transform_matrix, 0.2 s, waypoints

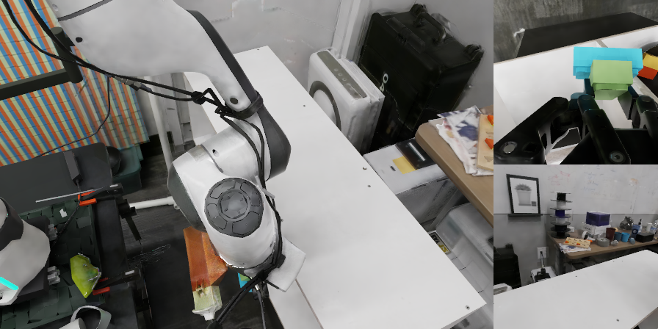R 453 -161 284, 16 16 -97, 11 98 18, 31. Camera 339 -445 974, 20 61 -77, 95 -31 0
matrix: -0.982 0.108 0.155 0.453 0.133 0.978 0.161 -0.161 -0.134 0.179 -0.975 0.284; gripper: 0.031

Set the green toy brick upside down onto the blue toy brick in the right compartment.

matrix: -0.960 -0.178 0.215 0.453 -0.140 0.974 0.179 -0.161 -0.241 0.142 -0.960 0.204; gripper: 0.000
